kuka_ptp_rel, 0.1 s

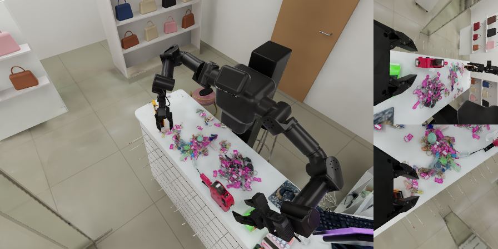R joints 55 -79 -50 -143 -58 73 23, 271 -329 67, 13 19 -97, 77 -64 -2, 59. L joints -1 68 3 -95 23 0 -92, 361 342 137, -6 -70 -71, -100 8 0, 79. Camera 808 438 1177, -46 -47 -75, -73 69 0

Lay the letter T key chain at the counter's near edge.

R: PTP_REL {A1 -0.81, A2 -0.88, A3 0.57, A4 0.94, A5 -2.59, A6 0.09, A7 -2.28}
R: GRIP(59.6)
L: GRIP(80.1)
